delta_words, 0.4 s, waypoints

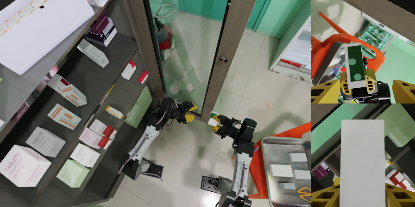R 191 999 294, -69 33 65, -24 74 -62, 35. L 83 976 342, 92 36 17, 22 -81 54, 56. Camera 1273, -12 92 38, 99 13 0

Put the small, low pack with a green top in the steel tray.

R right 133 down 47 near 18 tipnear 8 cw 19 tipright 28 close 35 L left 13 up 5 away 2 tipaway 1 ccw 1 open 1
